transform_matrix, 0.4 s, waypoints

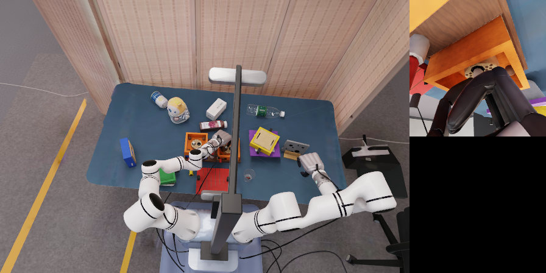R 289 -410 187, 3 24 -97, 98 21 8, 23, tips -16 93 120, -32 113 146, -32 73 91, -46 74 76, -62 80 65. L 452 -70 61, -23 -47 -85, 85 -52 6, 12, tips 14 93 111, 41 108 144, 35 74 84, 48 75 70, 64 78 60. Camera -183 38 1301, 49 1 -87, 4 -100 1
right matrix: -0.220 0.975 0.031 0.289 0.949 0.206 0.238 -0.410 0.225 0.082 -0.971 0.187; gripper: 0.023; thumb: -0.016 0.093 0.120; index: -0.032 0.113 0.146; middle: -0.032 0.073 0.091; ring: -0.046 0.074 0.076; little: -0.062 0.080 0.065
left matrix: 0.471 0.851 -0.231 0.452 0.712 -0.522 -0.470 -0.070 -0.520 0.057 -0.852 0.061; gripper: 0.012; thumb: 0.014 0.093 0.111; index: 0.041 0.108 0.144; middle: 0.035 0.074 0.084; ring: 0.048 0.075 0.070; little: 0.064 0.078 0.060

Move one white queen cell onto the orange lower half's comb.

right matrix: -0.219 0.975 0.032 0.289 0.949 0.205 0.238 -0.409 0.226 0.082 -0.971 0.187; gripper: 0.029; thumb: -0.016 0.094 0.119
left matrix: 0.477 0.848 -0.232 0.452 0.716 -0.528 -0.457 -0.068 -0.510 0.052 -0.858 0.052; gripper: 0.030
